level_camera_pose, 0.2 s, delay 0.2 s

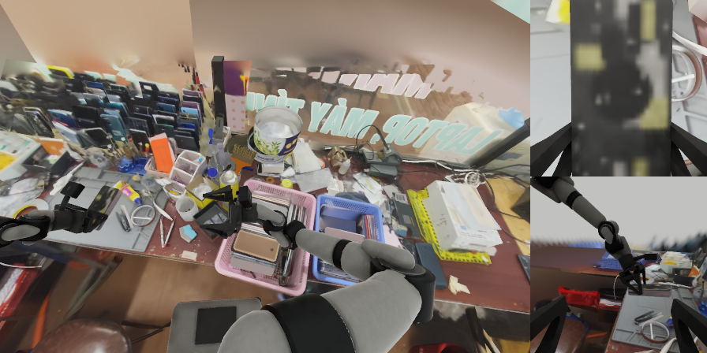R -112 532 239, -98 -17 -7, -7 0 100, 84. L -505 712 290, 25 83 50, 95 -12 -27, 67. Camera 814, 7 83 55, 100 -8 0
R472633310402483493493500600084 L374678323525583550595488473067

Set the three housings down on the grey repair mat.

R472633310402483493493500600085 L363690327505591542599500488052
